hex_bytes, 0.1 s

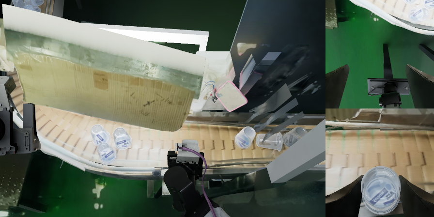R 72 725 263, 9 32 94, 100 -6 -7, 51. L -334 500 206, -5 89 46, 100 2 7, 87. Camera 811, 0 86 52, 100 0 0

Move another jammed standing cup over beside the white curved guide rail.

82874B84B80881D81B922800800800800800800000
